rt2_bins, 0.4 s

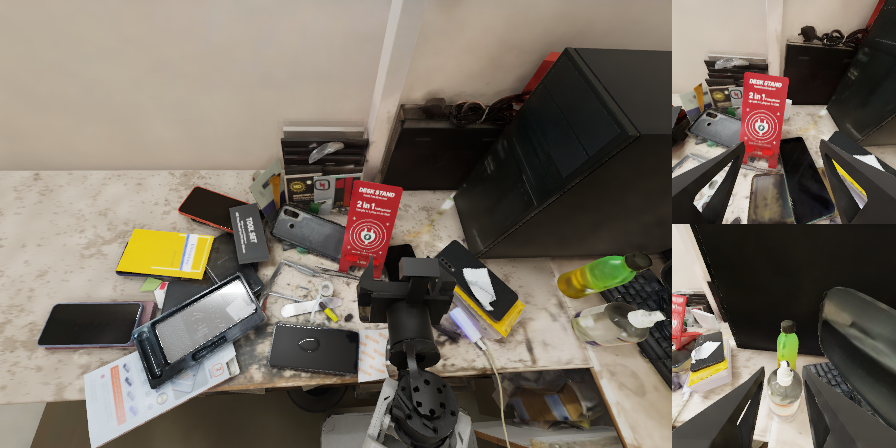R 313 -297 168, 97 10 -22, 10 -99 -1, 44. L 449 122 152, 93 -12 -34, -10 -99 9, 89. Camera 289 261 586, 48 -8 -88, -5 -100 6

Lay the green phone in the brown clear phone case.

0 128 128 128 128 128 128 129 101 99 110 130 147 121 3
